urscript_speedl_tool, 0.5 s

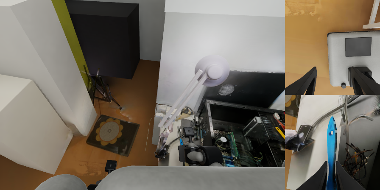R 202 691 276, -4 91 42, 100 3 3, 13. L -136 742 133, 2 97 26, 100 -1 -4, 50. Base. Camera 803, 0 72 69, 100 0 0

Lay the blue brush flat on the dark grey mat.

speedl(in_tool([-0.058, -0.025, 0.111, -0.06, -0.07, 0.10]), a=5) # right
rq_move(255) # right
speedl(in_tool([0.000, 0.000, 0.000, 0.00, 0.00, 0.00]), a=5) # left
rq_move(112) # left
set_base([0.000, 0.000, 0.000])
